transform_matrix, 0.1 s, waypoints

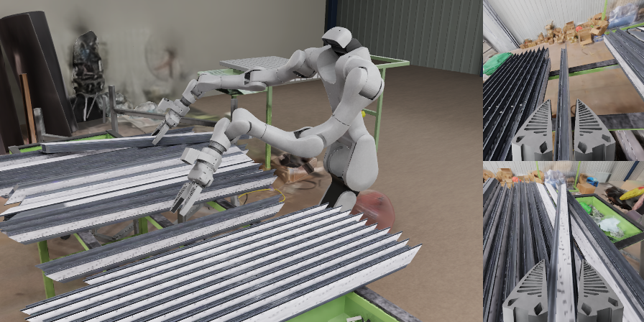R 603 -725 200, 64 -15 -75, -13 -99 9, 85. L 691 180 220, 64 34 -68, 25 -94 -24, 62. Camera 1019 1682 955, -33 -88 -34, -94 35 0
right matrix: 0.758 -0.126 0.641 0.603 -0.036 -0.988 -0.151 -0.725 0.652 0.091 -0.753 0.200; gripper: 0.085
left matrix: 0.724 0.247 0.644 0.691 0.013 -0.939 0.345 0.180 0.690 -0.241 -0.683 0.220; gripper: 0.062

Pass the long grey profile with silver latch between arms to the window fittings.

right matrix: 0.756 -0.119 0.643 0.606 -0.032 -0.989 -0.146 -0.724 0.654 0.090 -0.752 0.196; gripper: 0.045
left matrix: 0.729 0.238 0.642 0.691 0.006 -0.940 0.342 0.180 0.684 -0.246 -0.686 0.221; gripper: 0.064
